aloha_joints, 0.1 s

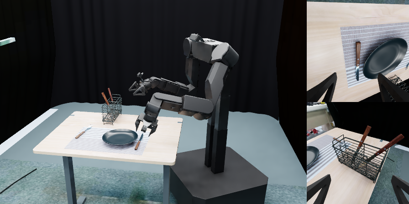R joints 1 5 -1 -114 -6 0 42, 449 -217 183, 95 3 -32, 3 -100 -1, 99. L joints 42 -25 -26 73 66 74 -74, 535 279 114, 23 -31 -92, 81 -46 36, 69. Camera 987 1689 829, -32 -88 -34, -94 34 0
[0.730, -0.440, -0.450, 1.266, 1.147, 1.295, -1.297, 0.69, 0.011, 0.084, -0.015, -1.988, -0.099, 0.001, 0.736, 0.99]

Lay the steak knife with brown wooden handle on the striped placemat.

done
